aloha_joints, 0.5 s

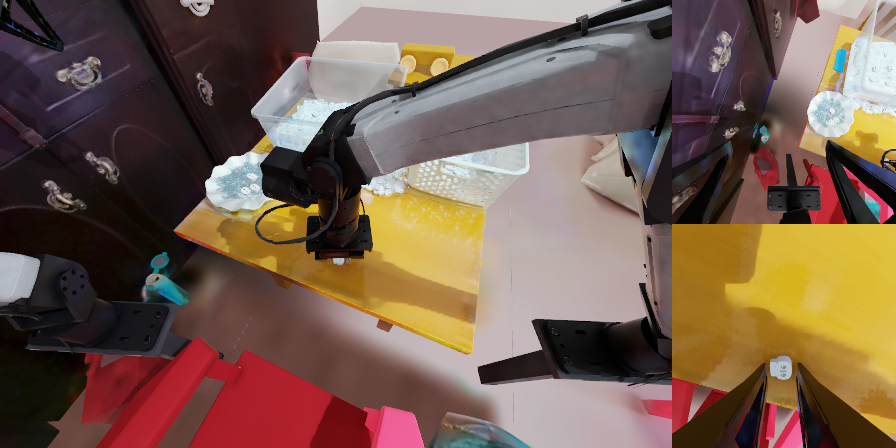R joints 72 131 102 -60 -1 68, 135 20 13, -1 2 -100, 7 -100 -2, 32. L joints 12 77 99 -83 5 11, 280 445 318, 50 2 -87, 0 -100 -2, 98. Camera -83 0 424, 59 6 -81, 5 -100 -3
[0.215, 1.345, 1.730, -1.444, 0.090, 0.188, 1.00, 1.253, 2.289, 1.776, -1.041, -0.018, 1.178, 0.32]

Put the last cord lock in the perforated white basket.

[0.215, 1.345, 1.730, -1.444, 0.090, 0.188, 1.00, 1.253, 2.291, 1.776, -1.040, -0.018, 1.178, 0.10]
